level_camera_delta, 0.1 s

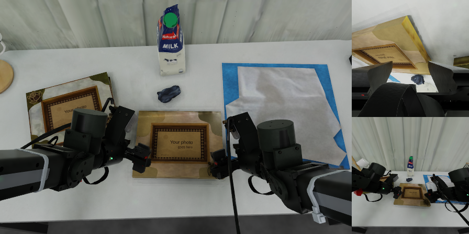R 105 639 220, -44 76 48, -88 -26 -40, 65. L -105 646 234, 45 80 40, -86 26 45, 65. Camera 702, -2 90 44, 100 2 0

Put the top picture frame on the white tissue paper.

R498503502497501500501 L498495496501496499501
